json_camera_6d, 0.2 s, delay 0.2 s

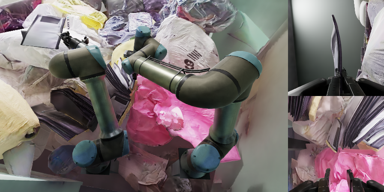R -54 -128 1026, -17 61 78, 23 -74 63, 33. L -539 -390 1021, -84 -52 16, -17 53 83, 5. Camera 1144, -1 -48 -88
{"right": {"position": [-0.054, -0.128, 1.026], "rotation": [-0.959, -0.282, 0.013, 0.227, -0.741, 0.632], "gripper": 0.033}, "left": {"position": [-0.539, -0.390, 1.021], "rotation": [0.521, -0.667, 0.532, -0.168, 0.531, 0.830], "gripper": 0.005}}

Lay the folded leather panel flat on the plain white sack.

{"right": {"position": [-0.115, -0.084, 1.104], "rotation": [-0.896, -0.438, 0.073, 0.367, -0.638, 0.677], "gripper": 0.032}, "left": {"position": [-0.603, -0.369, 1.079], "rotation": [0.499, -0.706, 0.503, -0.047, 0.557, 0.829], "gripper": 0.000}}
